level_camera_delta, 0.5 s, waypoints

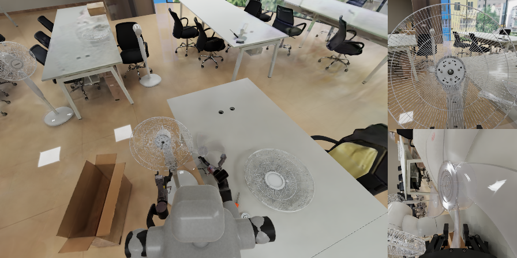R 12 1158 674, -50 42 76, 32 90 -29, 24. L -230 1033 506, -11 21 97, 99 0 11, 71. Camera 1189, -3 76 65, 100 3 0

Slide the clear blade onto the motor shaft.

R500500502499500500476 L500499500
